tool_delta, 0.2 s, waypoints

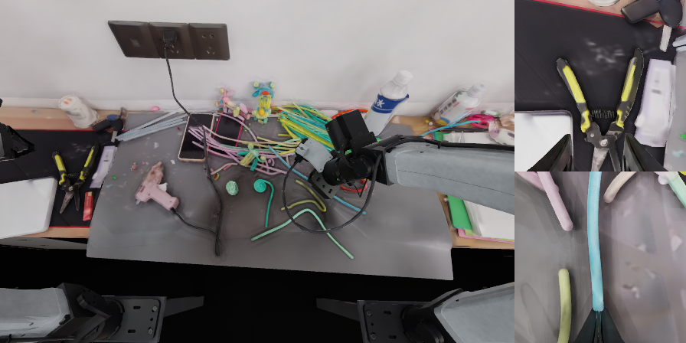R 139 543 253, -32 92 24, 62 1 79, 2. L -526 418 275, -6 88 46, 98 -3 18, 34. Camera 557, -1 89 46, 100 1 0

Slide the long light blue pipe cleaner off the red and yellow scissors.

R502499501498500502516 L506500493500502502501
